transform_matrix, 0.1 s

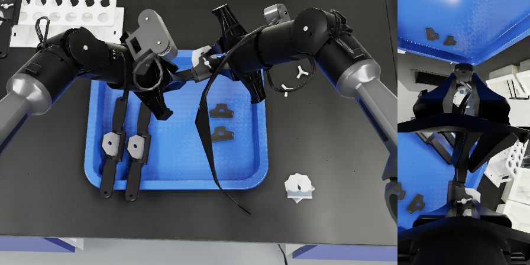R 395 -24 140, 22 63 -75, 72 41 56, 23. L 368 44 131, 26 -65 -71, 90 43 -7, 23. Camera -3 0 846, 35 0 -94, 1 -100 0
right matrix: -0.658 0.720 0.222 0.395 0.662 0.412 0.626 -0.024 0.359 0.558 -0.748 0.140; gripper: 0.023
left matrix: -0.352 0.900 0.259 0.368 0.625 0.432 -0.650 0.044 -0.696 -0.067 -0.715 0.131; gripper: 0.023

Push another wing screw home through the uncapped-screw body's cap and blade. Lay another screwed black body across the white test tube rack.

right matrix: -0.657 0.722 0.219 0.394 0.664 0.415 0.622 -0.024 0.357 0.554 -0.752 0.138; gripper: 0.018
left matrix: -0.351 0.900 0.256 0.368 0.623 0.429 -0.654 0.044 -0.699 -0.070 -0.712 0.132; gripper: 0.000
